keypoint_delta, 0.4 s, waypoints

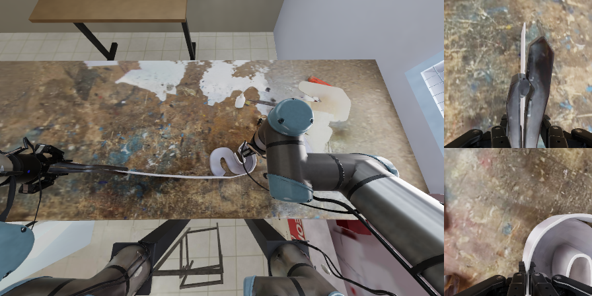R 134 522 119, 0 100 0, -90 0 -43, 5. L -541 432 44, -29 95 13, 14 -10 98, 42. Camera 565, 0 97 25, 100 0 0

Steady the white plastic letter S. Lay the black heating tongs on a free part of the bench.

R500500500496500498505500502 L479499506492504460503496540
